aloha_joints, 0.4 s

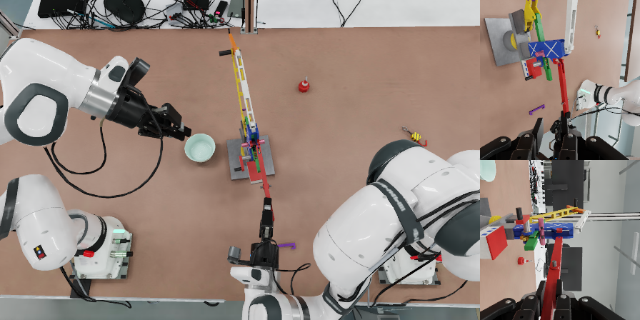R joints 70 34 49 -118 -77 56 62, 69 -46 266, 100 -8 -3, 3 1 100, 17. L joints -58 -54 9 -155 -33 130 -33, 196 168 443, -7 -71 -70, 1 -70 71, 25. Camera -124 9 1060, 38 3 -93, 2 -100 -3
[-1.009, -0.935, 0.163, -2.706, -0.573, 2.273, -0.582, 0.28, 1.228, 0.586, 0.858, -2.054, -1.351, 0.985, 1.087, 0.19]

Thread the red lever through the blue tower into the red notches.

[-1.009, -0.935, 0.163, -2.706, -0.573, 2.273, -0.582, 0.28, 1.206, 0.550, 0.869, -2.096, -1.370, 1.020, 1.074, 0.00]
